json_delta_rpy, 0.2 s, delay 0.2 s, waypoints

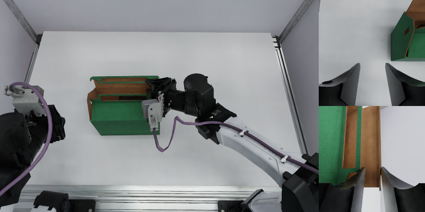R 350 26 239, 37 89 -27, 57 1 82, 29. L 236 300 234, 85 3 -53, 4 -100 0, 40. Camera 1 -7 860, 42 0 -91, 1 -100 0

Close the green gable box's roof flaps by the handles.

{"right": {"position": {"x": -2.4, "y": 7.7, "z": 9.8}, "rotation": {"roll": 1.2, "pitch": -0.1, "yaw": 1.2}, "grip": 0.28}, "left": {"position": {"x": -0.7, "y": 0.3, "z": -0.3}, "rotation": {"roll": 0.1, "pitch": 0.5, "yaw": -0.2}, "grip": 0.45}}
